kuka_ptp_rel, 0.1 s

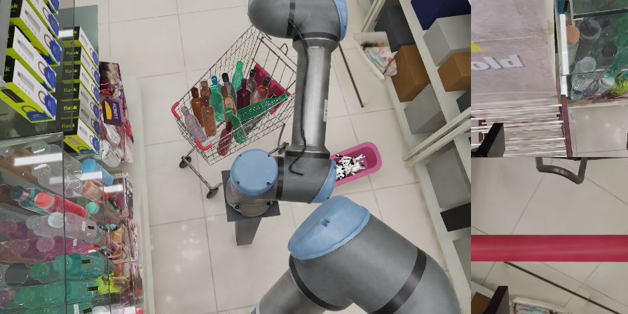R joints -192 -158 -65 -39 80 -137, -343 -1014 -176, -19 -10 -98, 56 -83 -3, 87. L joints -46 -53 -110 -85 71 41, 371 303 436, 48 0 -88, -3 -100 -2, 88. Camera 78 -1 1015, -5 -35 -94, -99 13 0

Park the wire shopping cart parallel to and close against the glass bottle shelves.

R: PTP_REL {A1 1.09, A2 -1.03, A3 1.57, A4 0.72, A5 -1.55, A6 1.08}
R: GRIP(87.5)
